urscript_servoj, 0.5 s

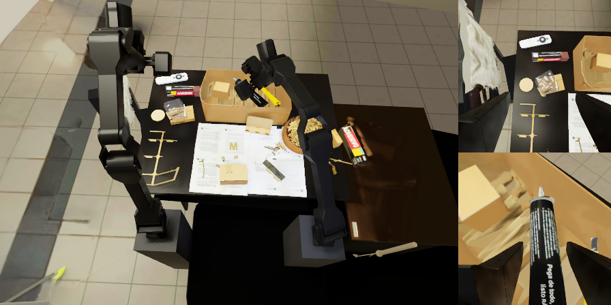R joints 22 139 133 -52 -13 -18, 536 -18 114, 40 40 -83, 69 -72 -2, 43. L joints 5 102 131 -86 1 3, 392 303 334, 55 2 -84, 3 -100 0, 67. Camera -180 35 934, 46 1 -89, 4 -100 1
servoj([0.3860, 2.4187, 2.3152, -0.9052, -0.2233, -0.3084]) # right
rq_move(127) # right
servoj([0.0830, 1.7833, 2.2858, -1.4931, 0.0238, 0.0437]) # left
rq_move(57) # left

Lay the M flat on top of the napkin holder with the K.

servoj([0.5047, 2.1435, 2.2011, -1.0635, -0.0931, 0.0431]) # right
rq_move(125) # right
